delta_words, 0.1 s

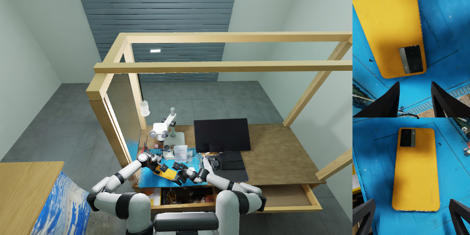R -4 1083 498, -69 68 25, 35 1 94, 89. L -149 1075 543, -1 100 -1, -53 -1 -85, 38. Camera 1132, 0 72 69, 100 0 0

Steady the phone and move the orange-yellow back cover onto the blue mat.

R left 4 down 3 away 4 cw 1 L right 1 away 5 ccw 2 open 1
